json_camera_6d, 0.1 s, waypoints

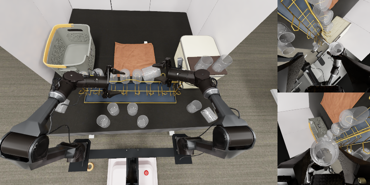R 93 -113 662, -82 -23 53, 20 75 63, 67. L -94 -49 630, 83 0 56, 24 -90 -36, 97. Camera 850, 4 -40 -92
{"right": {"position": [0.093, -0.113, 0.662], "rotation": [0.542, -0.624, 0.563, 0.203, 0.747, 0.632], "gripper": 0.067}, "left": {"position": [-0.094, -0.049, 0.630], "rotation": [-0.509, -0.432, 0.744, 0.241, -0.902, -0.359], "gripper": 0.097}}

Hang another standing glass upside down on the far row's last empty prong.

{"right": {"position": [0.109, -0.127, 0.680], "rotation": [0.444, -0.805, 0.394, 0.413, 0.574, 0.707], "gripper": 0.056}, "left": {"position": [-0.110, -0.025, 0.649], "rotation": [-0.531, -0.604, 0.595, 0.469, -0.794, -0.387], "gripper": 0.098}}
